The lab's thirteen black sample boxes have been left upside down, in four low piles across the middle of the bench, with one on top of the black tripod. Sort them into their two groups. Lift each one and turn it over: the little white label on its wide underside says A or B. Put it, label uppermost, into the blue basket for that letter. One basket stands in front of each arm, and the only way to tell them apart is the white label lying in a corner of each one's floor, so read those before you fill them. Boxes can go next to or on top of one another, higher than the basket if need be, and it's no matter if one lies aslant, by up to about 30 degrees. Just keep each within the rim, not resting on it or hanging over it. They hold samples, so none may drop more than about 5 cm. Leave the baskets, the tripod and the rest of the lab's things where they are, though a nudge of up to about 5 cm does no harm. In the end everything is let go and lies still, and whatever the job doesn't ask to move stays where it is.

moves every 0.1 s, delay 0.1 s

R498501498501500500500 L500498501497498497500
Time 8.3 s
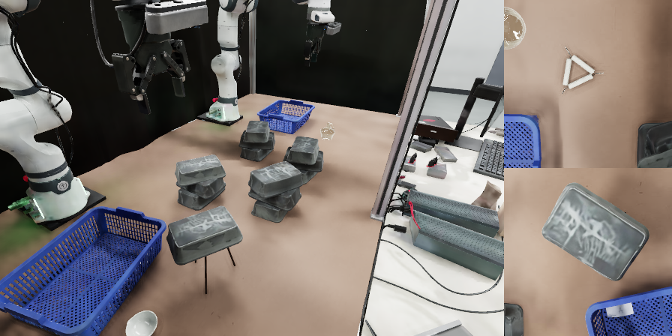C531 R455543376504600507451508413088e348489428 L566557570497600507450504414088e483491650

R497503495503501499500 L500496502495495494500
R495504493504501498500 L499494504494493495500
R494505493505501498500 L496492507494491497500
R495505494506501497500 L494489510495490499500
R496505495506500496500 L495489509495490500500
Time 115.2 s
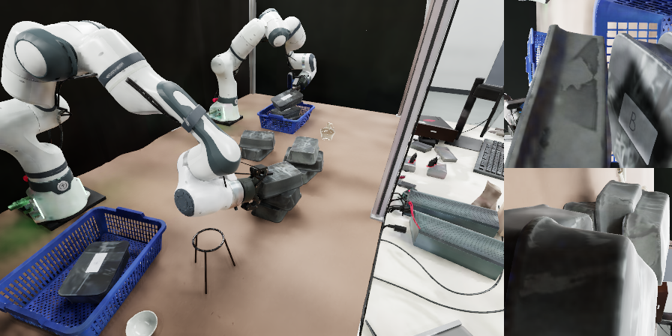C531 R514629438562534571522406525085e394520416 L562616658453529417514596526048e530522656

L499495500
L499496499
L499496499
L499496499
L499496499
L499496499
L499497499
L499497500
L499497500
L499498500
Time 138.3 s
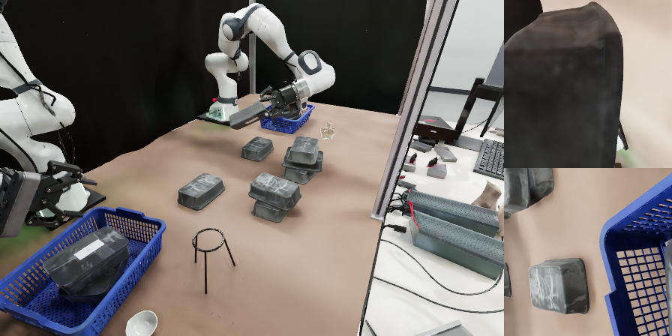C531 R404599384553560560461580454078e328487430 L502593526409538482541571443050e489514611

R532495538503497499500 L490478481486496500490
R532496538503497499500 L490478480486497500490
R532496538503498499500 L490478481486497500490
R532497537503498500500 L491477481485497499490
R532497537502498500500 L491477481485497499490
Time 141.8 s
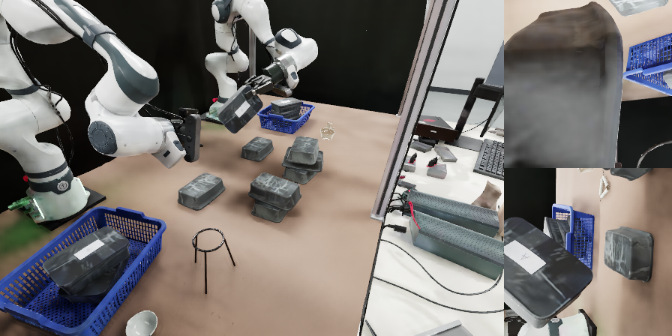C531 R460586449542534585488594469078e347489430 L490571506420540456548501412050e478500625

R509510502 L499489493498498503490
R507507502 L499493496
R504504501 L500496498
L501498499
R499498499
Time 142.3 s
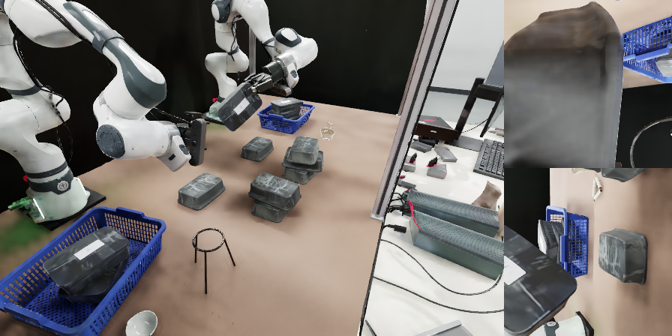C531 R462589449541534585485594469078e350489429 L489568504419537454549500413050e478499625

R498497499
R498497499
R498497499
R498497499
R498497499
R498497499
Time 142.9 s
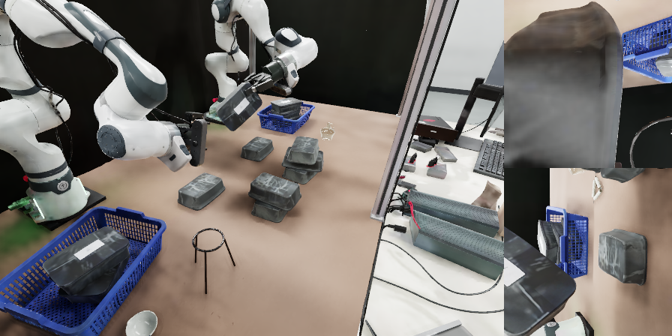C531 R463589449541534585485594469078e350490429 L490568504420537454550501413050e478499625

R498497499
R498497499
R497498499
R497498500
R497499500
R497501501
R497502501
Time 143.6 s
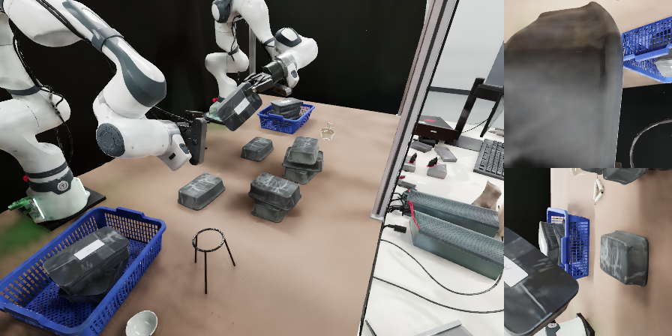C531 R463588449541534584485594469078e349489430 L490568504420537454550501413050e478499625

R497502501
R497502501
R498501500
hold
hold
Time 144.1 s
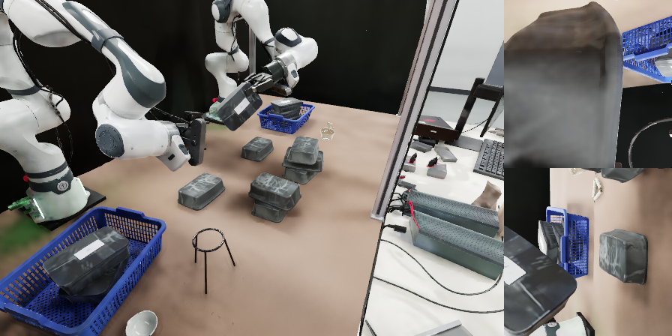C531 R462588449541534584485594469078e349489430 L490568504420537454550500413050e478499625

hold
R501498503501500499510 L499503502493503498490
R501498506503500498510 L499506504486505496490
R502497509504500498509 L499508507479507495490
R503496512505500497500 L498510509476508495490
R503497514505500497500 L498511510475508495490
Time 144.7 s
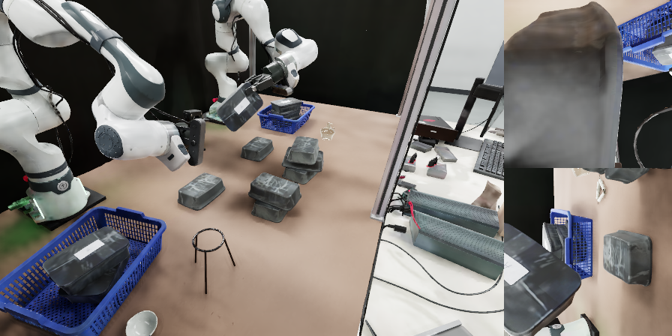C531 R462587450543531585485595473088e349489430 L490569505419533453544482412050e479500625

R504497516504500496500 L498512510475508495490
R504498516504499496500 L498512509474508494490
R504498517504499496500 L497512508474508494490
R504498516505499496500 L498512507474507494490
R505498516505499496500 L498513507474506494490
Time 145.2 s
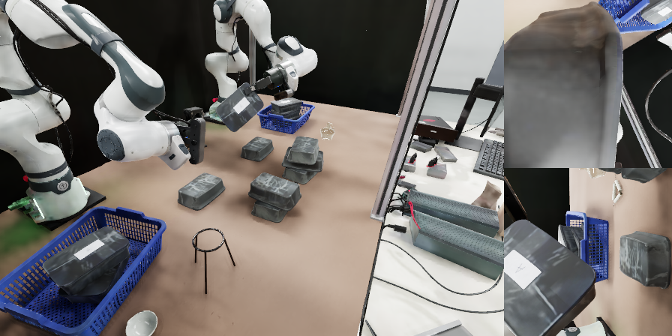C531 R463585454544526586487596477088e349489430 L489571508416526452534454418050e480500625

R505499515505499496500 L498513507474506494490
R506500515504500496500 L498513508474506494490
R506500516504500496500 L498512508473505494490
R506501516504499496500 L498512508473504494490
R506501516505499496500 L498512508473504494490
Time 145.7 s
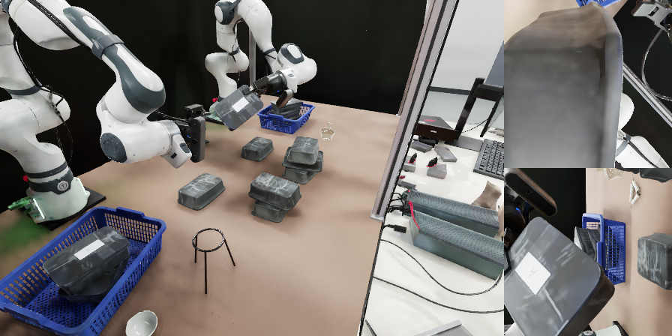C531 R464583458546520586489598483088e350489431 L489574511415517451522426437050e482502623

R506501516505499496500 L498512508473503494490
R507501515505499496500 L499512508473503494490
R507502516505499496500 L499512508473502494490
R508503516505499496500 L499512508473502494490
R509504516505500496500 L499512508473501494490
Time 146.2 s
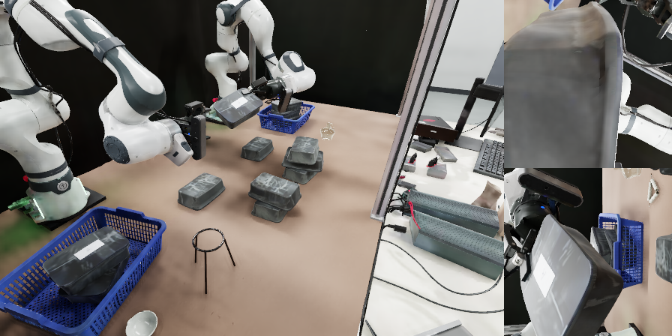C531 R465581462548514587492599488088e350489431 L488577513414508450513408464050e484503621

R509505516505500496500 L499512508473501494490
R509505516505499496500 L499512508473500494490
R513503526507499495500 L499512508475500495490
R518501536508500494500 L499512507476499495490
R518503537508500494500 L499510506480499496490
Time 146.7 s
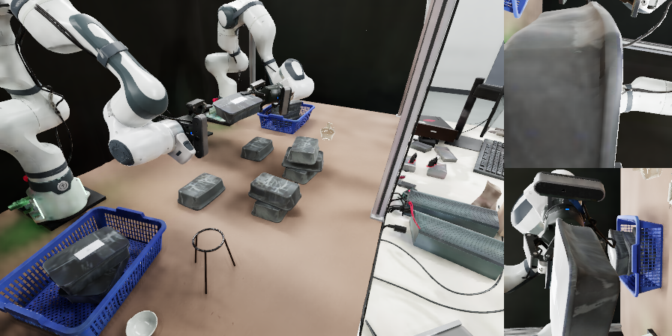C531 R467579469550506587497600496088e352490432 L488580516414499450505400493050e486505619

R520505541506499496500 L499508504487499498490
R523506541504499497500 L499505503492499499490
R521506530503499497500 L499503502495499500490
R525507529 L499503502496499500490
R526508527 L499503502496499500490
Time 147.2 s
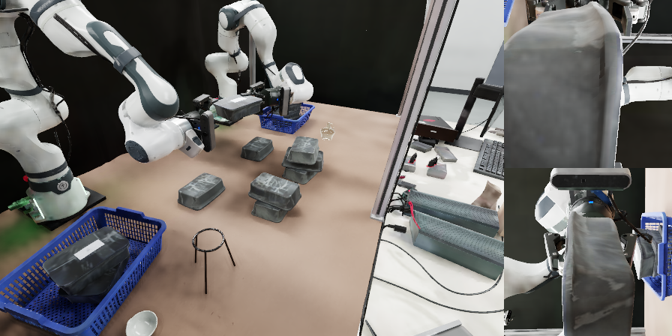C531 R470578480550500587499600501088e356491433 L488581516414497450503400500050e486507618

R527509527 L500504502
R523509522 L500503501
R522509520 L500503501
R521509518
R521509517
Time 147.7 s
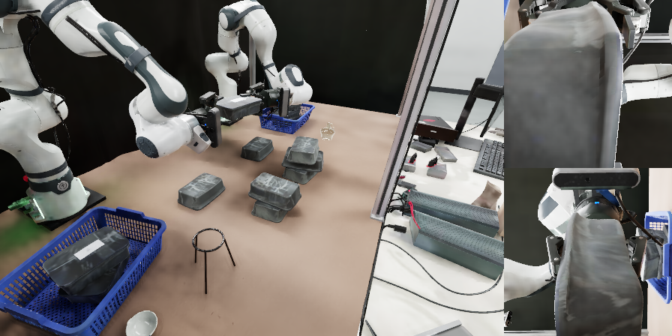C531 R474578487550500587499600501088e358492434 L488582517414496449503400503050e486507618

R520510517
R519510517
R519510516
R519509516
R518509515
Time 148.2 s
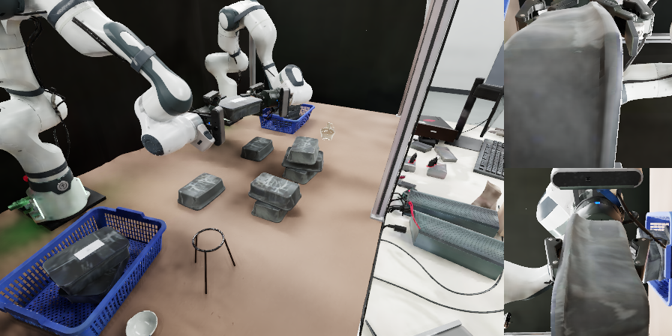C531 R476578490549500587499600501088e360492434 L488582517414496449503400503050e486507618

R517509513
R515509510
R514509509
R514509508
R514509508
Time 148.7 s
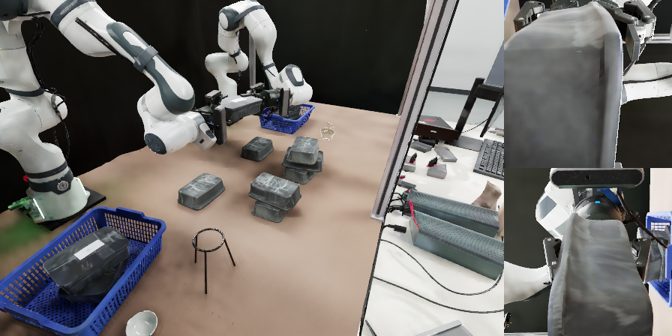C531 R477578491549500587499600501088e361493435 L488582517414496449503400503050e486507618

R513509508
R512509507
R508509505
R505506502
R502502500
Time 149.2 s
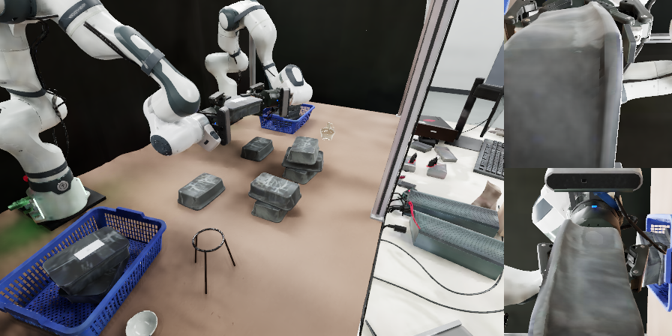C531 R480581494549499587500600500088e364494434 L488582517414496449503400503050e486507618

R499499499
R498496499
R497496499
R497496499
R497496499
R497496499
R497496499
R497497499
R497498499
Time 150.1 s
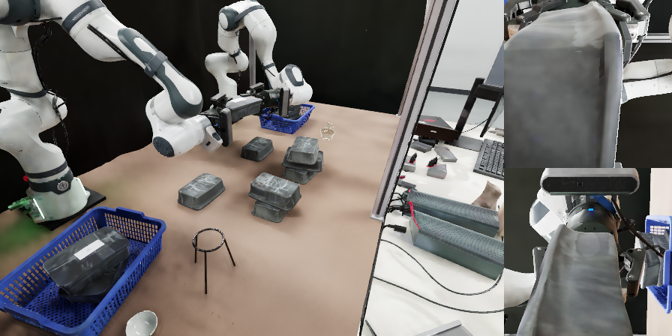C531 R481581494549499587501600501088e366495434 L488582517414496449503400503050e486507618

R496499499
R496500499
R496501499
R497501499
R498501499
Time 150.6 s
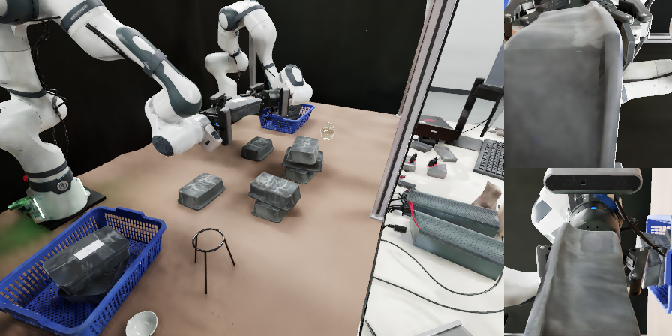C531 R480581494549499587501600500088e365494434 L488582517414496449503400503050e486507618

hold
hold
hold
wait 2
R501499499500500500460
R501499500500500500460
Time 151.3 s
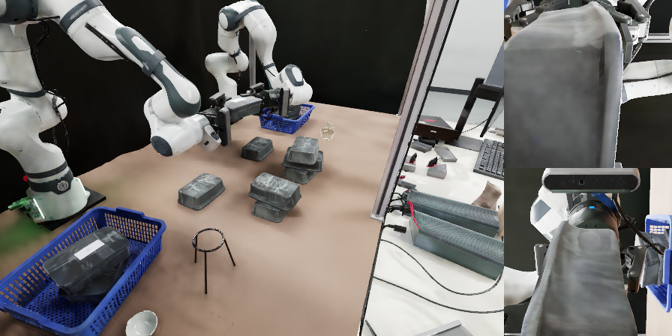C531 R480581493549500587500600500079e365494434 L488582517414496449503400503050e486507618

R501499500500500500460
R501500500500500500460
R501499501500500500460
R501498501500499500460
R501498501500499500460
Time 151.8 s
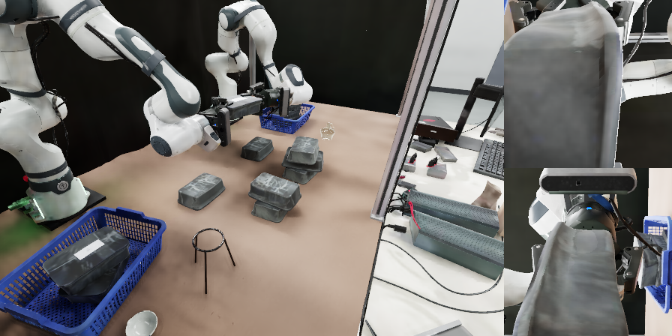C531 R480581493550500587500600500050e365494434 L488582517414495449504400503050e486507618

R501498501500499500460
R501498501
R501498501
R501498501
R501498501
R501498501
R501498501
R501498501
R501498501
R501498501
R501498501
hold
L500502499
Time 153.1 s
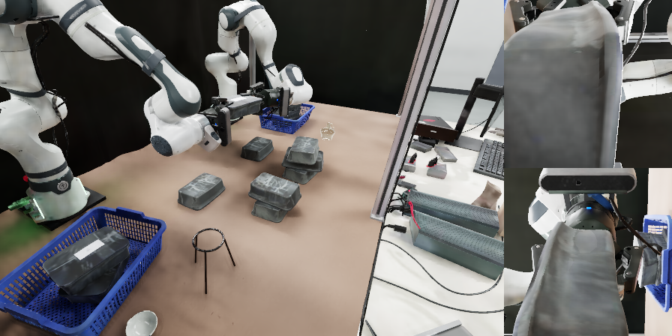C531 R480581493549500587500600500050e365494434 L488581517414495449504400503050e486507618

L500502499
L500502499
L500502499
L500502499
L500502499
L500502499501500500538
L500502499501500500538
L500502499501500500538
L500501500500501500531
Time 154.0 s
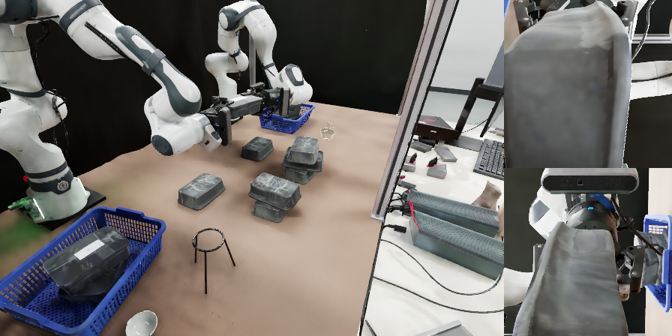C531 R481579493549500587501600500050e365494434 L488582516414497448503400502076e486507618

R497504501 L500498502499501501518
R495508500 L501497503499501501506
R495510497 L501496503
R496510496 L501496503
R496509496 L501496503
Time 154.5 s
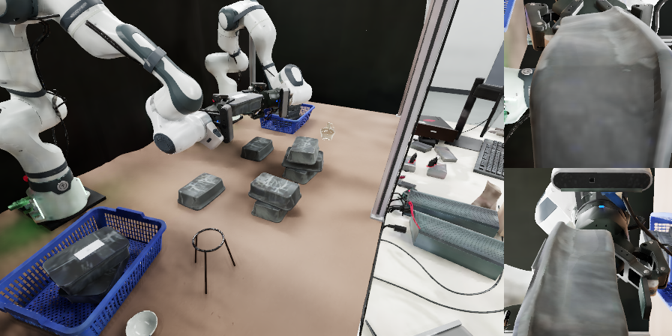C531 R481579494548499588500600501050e365494434 L488583516414497448503400501088e486507618

R498507496 L501496503
R500504496 L502497503
R501502496 L502498502
R502501497 L502499502
L506500504
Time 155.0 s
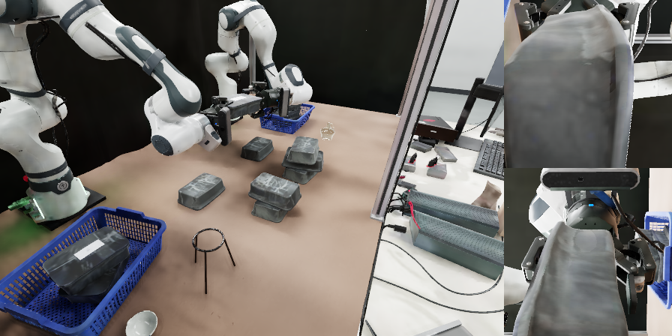C531 R480580493549500587499600500050e365494434 L488582517414496449504400502088e487507618

L510501507
R497500494 L521501513
R493500488 L531501518
R485502476499499500490 L526502514
R476502467499497500490 L517503508
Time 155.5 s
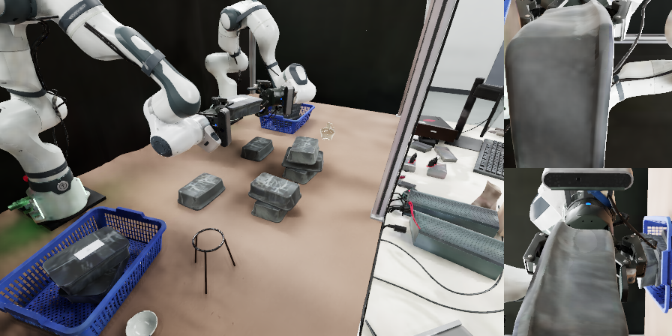C531 R479582489549501587499600499050e364494433 L496581522414495448504400502088e489507618

R472499462499496500490 L506503501
R469497460499495501490 L500503498
R467495461499495501490 L499503498
R468494465499494502490 L499503499
R467494466499494502490 L500502499
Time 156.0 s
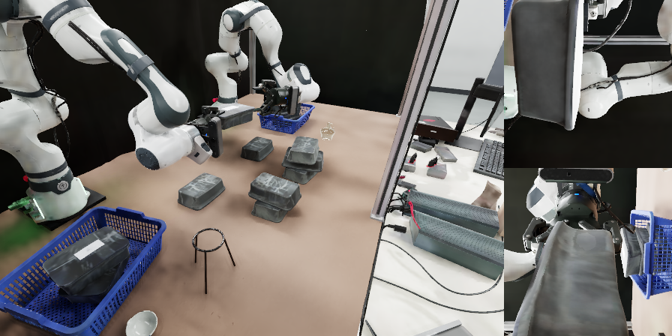C531 R470585473545504589500600496050e362493429 L498581523414495449504400502088e490508618

R468495466499494503490 L500502500
R469495466500494503490 L501501500
R469496465500495503490 L502501501
R469496465500495503490 L503501501
R470496466499495504490 L503501502
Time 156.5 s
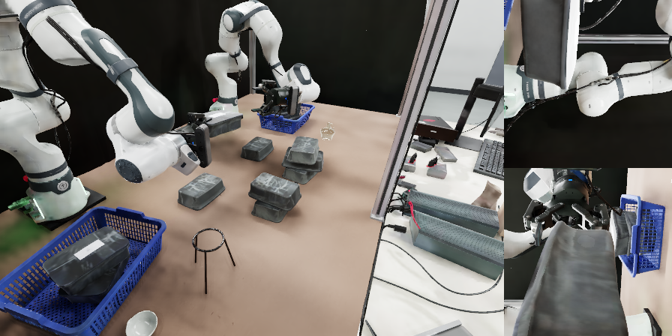C531 R460586458539507592500600493050e359493425 L498581523414496449504400502088e490508618

R469496466499494504490 L504501502
R470495465499494504490 L504501502
R472495465499494503490 L504501502
R474495464499494503490 L504501502
R475495463499494503490 L504501502
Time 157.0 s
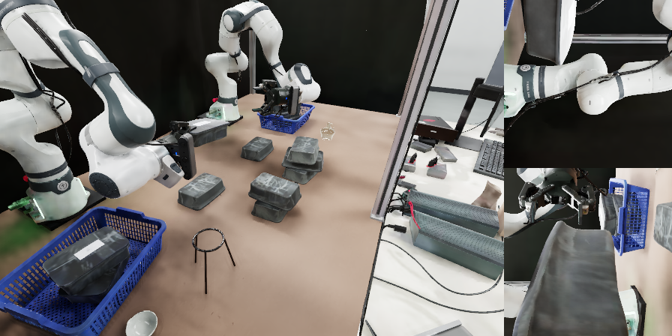C531 R450588446535510593498599490050e357493422 L499581523414496449504400502088e491508618

R476496464499494503490 L504501502
R476498462499494503490 L503501501
R476500461499493503490 L503501501
R478502462499493503490 L503501501
R478504460499493503490 L503501501
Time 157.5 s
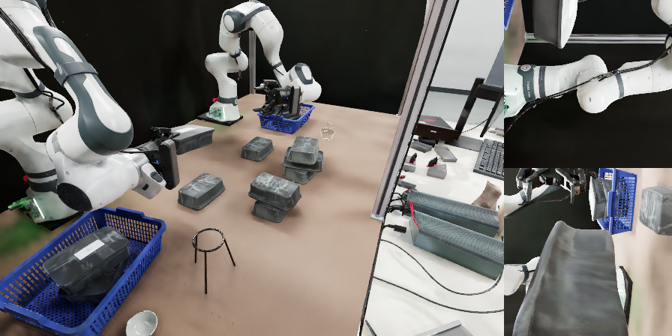C531 R440587431530514594498599486050e355493418 L500582524414496449504400502088e491509618

R478506459499493503490 L503501502
R478506460499493502490 L503501502
R478506459499492502490 L503501502
R477507458499492501490 L503501501
R478507459499492501490 L503501501
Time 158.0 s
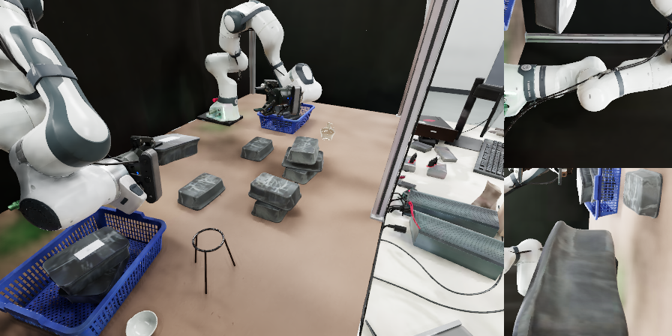C531 R430589415524518595497598482050e357495412 L501582524414496449504400502088e491509618

R477507458500492501490 L503501501
R476507457500492502490 L503501502
R476507458499492502490 L503501502
R476507457499492502490 L503500502
R475507457499492501490 L503500501
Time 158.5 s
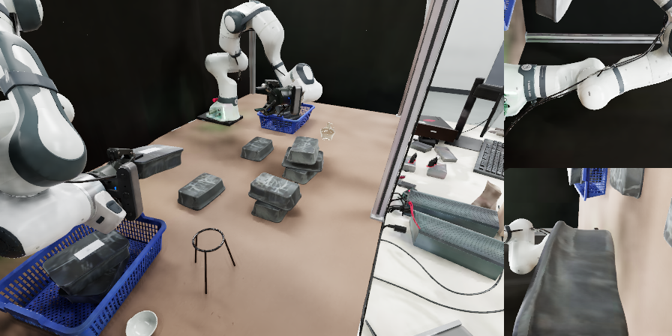C531 R421591401518521596497598479050e359499406 L501582525414496449504400502088e492509618

R476506458499492501490 L503500501
R475507457499492502490 L503501501
R475507456499492502490 L503501502
R475507457500492502490 L503501502
R475507456500492502490 L503501502
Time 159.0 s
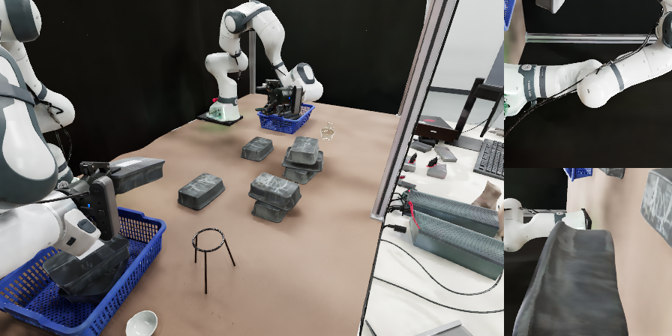C531 R413592387513524596498597476050e361502399 L502582525414496449504400502088e492509618

R474507455499492502490 L503501501
R474507456499492502490 L503501501
R474508456499492502490 L503501501
R474508455499492502490 L503501502
R475509458500493502490 L503501502
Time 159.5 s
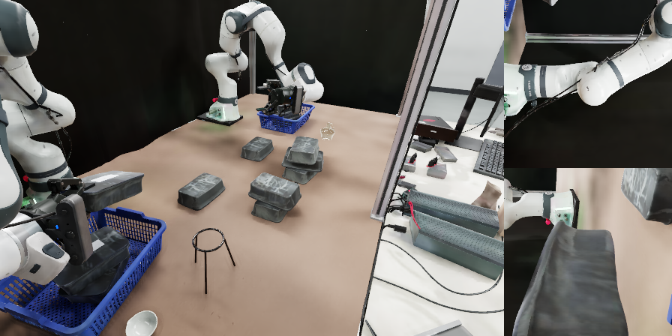C531 R402594371507528596500596472050e362509390 L503582526414496449504400502088e493509618

R476515459500493502490 L504500502
R477522461500493502490 L504500502
R481521469501493502490 L503500501
R487526478501494502490 L503501501
R491528485502495502490 L503501501
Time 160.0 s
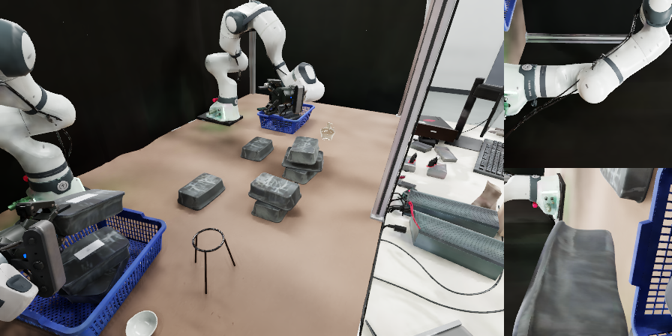C531 R396601360503530595501595470050e364516383 L504582526414496449504400502088e493509618

R493528490502495502490 L503501501
R495522492501496502490 L502501501
R496520493500496501490 L502501501
R496518494500497501490 L502501501
R496516495500497501490 L502501501
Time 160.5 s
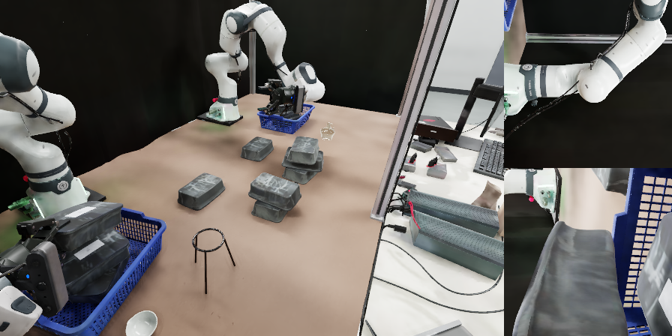C531 R395609359502529596501596471050e366521380 L505582526414496449504400502088e493510618

R497515496500497501490
R497515496500497501490
R497514496500497501490
R497514496500497501490 L500500500
R497514496500497501490
